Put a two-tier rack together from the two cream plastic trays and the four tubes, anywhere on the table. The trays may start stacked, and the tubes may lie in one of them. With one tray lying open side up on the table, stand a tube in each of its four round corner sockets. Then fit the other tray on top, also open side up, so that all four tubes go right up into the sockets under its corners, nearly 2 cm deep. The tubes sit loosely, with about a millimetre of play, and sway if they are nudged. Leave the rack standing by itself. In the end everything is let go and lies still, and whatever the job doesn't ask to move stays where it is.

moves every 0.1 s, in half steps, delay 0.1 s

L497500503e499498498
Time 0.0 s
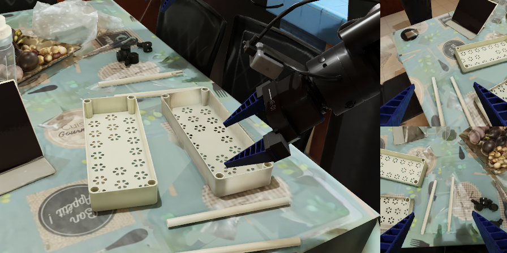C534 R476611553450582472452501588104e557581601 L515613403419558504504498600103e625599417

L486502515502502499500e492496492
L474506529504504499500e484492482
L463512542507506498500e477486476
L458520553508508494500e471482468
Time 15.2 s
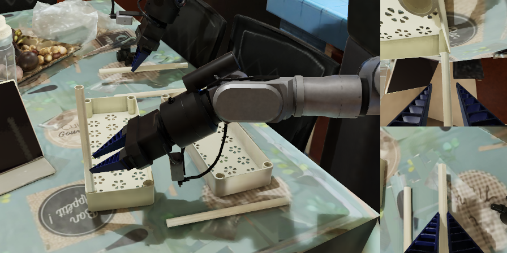C534 R460656552450585485484508598015e542569596 L458642425416554495506499400044e584595426

R469432457458560488490 L538470497496504501500
R466436455456564485490 L546474499484516500487
R467436451456564485490 L549480500474528498487
R468436455456566485490 L550492498461540492493
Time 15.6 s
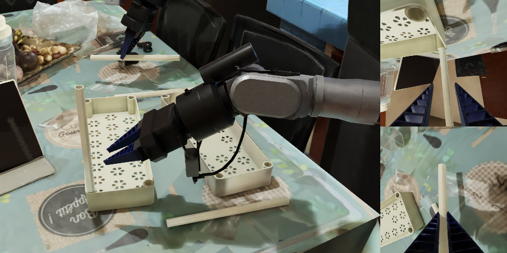C534 R455643543452585481529536589015e539567593 L466638425416555497498491400036e592595420

R468436453454566487490 L546500499452548492500
R468440453454566487490 L544504498448552493500
R470444454456564485490 L542504498446554493500
R470456454456564485490 L540504497447556491500
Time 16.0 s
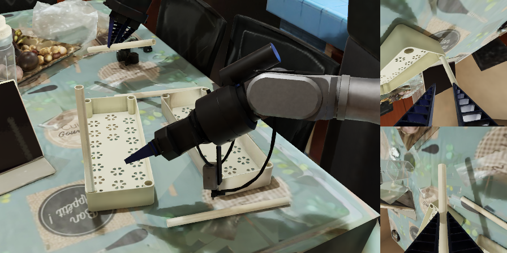C534 R450632533452584477570553548015e537568588 L476639424421561505463459416032e596585404

R469466451456566487490 L540504497447556491500
R473480450456566485490 L542504496447554491500
R474484448456564485490 L543506500447554491500
R471486450456564485490 L541506500446554493500
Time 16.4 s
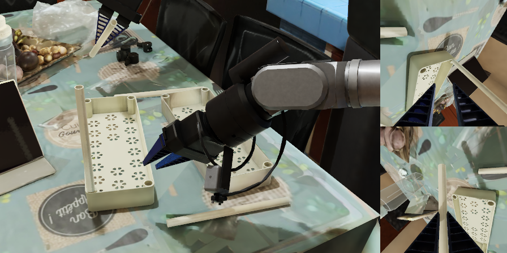C534 R444627523449582475586550492015e535571580 L485641423429570510433438459032e594569393

R471486450454564485490 L542508498447554491500
R471484450454566485490 L546512497447554491500
R471486450456566485490 L544512496449554491500
R473490450460560488490 L548516497449554489500
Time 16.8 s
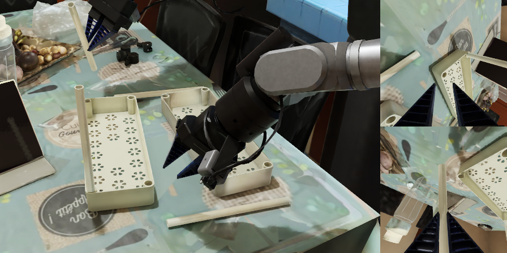C534 R439625513446580474573528438015e534575570 L495644422438578507423438514032e592559390

R474496456462556488490 L546516497449554491500
R475506469469542490490 L546516499447554491500
R475512477479530493490 L548518499447554491500
R480514491488518497490 L543518500449554491500e495500503
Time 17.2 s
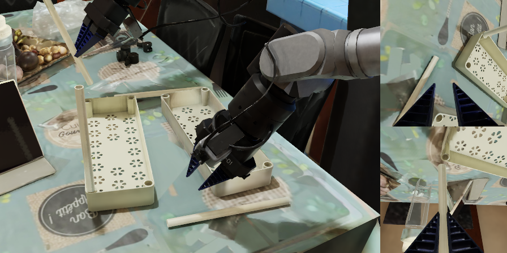C534 R434625504444578474547505412014e534577559 L505648420445584497435459564032e590554389

R485508494494508499490 L544522498451552490500
R491504504 L534526504459546492500
R494498501 L523530506463540493500
R496496499 L511526505474528496500
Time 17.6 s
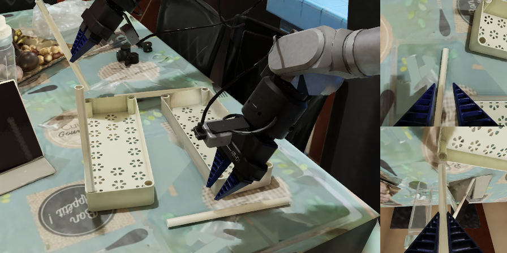C534 R432628503444579475542501409014e533576555 L513653418448584487461491592032e588555390

R498496501 L502520507486516497500
R498494501 L498508501494506499500
R496496501 L495500503
R497498503 L496498501
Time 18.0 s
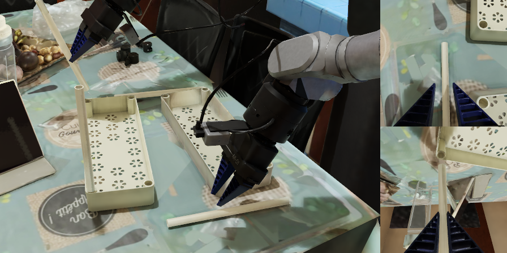C534 R432627503443578474542501409015e533576555 L514657419449584484471501596032e586557392

L498498501
L497498503
L497498503
hold
